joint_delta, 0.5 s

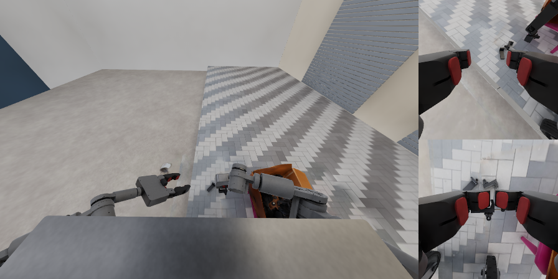R joints 138 -95 9 70 32 -81 -110, 531 -123 154, 26 2 -97, 8 -100 0, 2. L joints -73 -54 134 -118 -7 32 -9, 526 187 222, 50 -56 -66, -74 -67 0, 106. Torso joints 95. Base. Camera 135 -3 1032, 72 0 -70, 1 -100 1

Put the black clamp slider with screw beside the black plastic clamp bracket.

R443441451257479698456498 L500500500500500500500499 B500500500
